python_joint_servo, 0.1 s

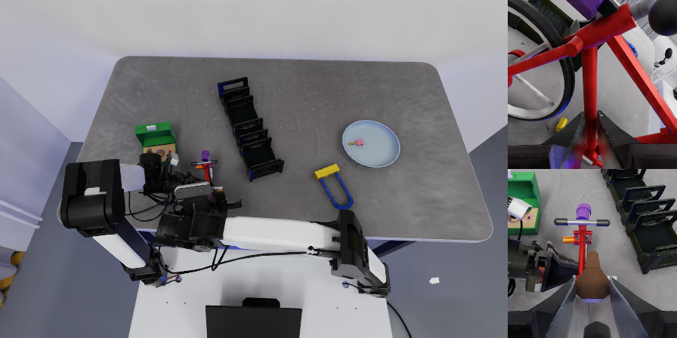R joints 86 121 113 -63 52 65, 184 148 194, 80 12 -59, 16 -99 2, 26. L joints 9 99 36 -19 71 39, 264 174 62, 17 -93 -33, -68 -36 64, 9. Camera -87 15 852, 46 2 -89, 3 -100 -1
right.servo_j([1.501, 2.120, 1.964, -1.097, 0.911, 1.142])
right.gripper.move(0.026)
left.servo_j([0.154, 1.720, 0.636, -0.329, 1.232, 0.684])
left.gripper.move(0.009)

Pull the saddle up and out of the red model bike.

right.servo_j([1.482, 2.022, 1.762, -0.959, 0.917, 1.124])
right.gripper.move(0.000)
left.gripper.move(0.000)
